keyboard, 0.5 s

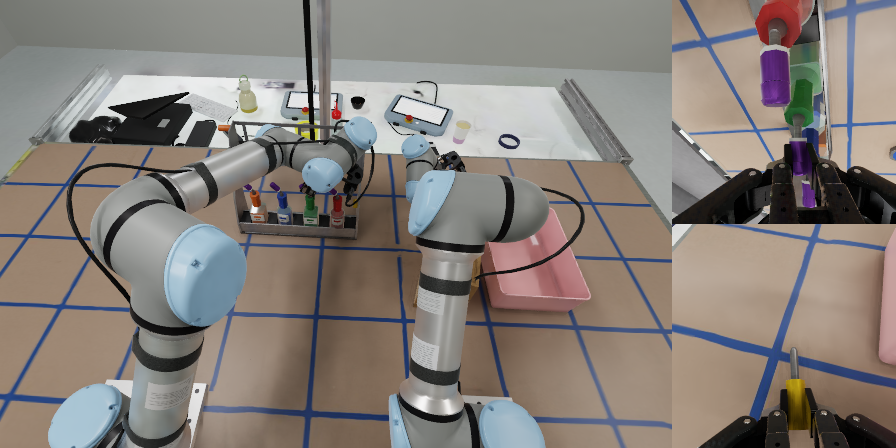R 406 903 852, 55 82 14, 25 0 -97, 18. L -79 746 736, -46 85 26, -27 14 -95, 16. Camera 949, 1 78 63, 100 -1 0

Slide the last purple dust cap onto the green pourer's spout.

R> x18 L> d1 r1 z12
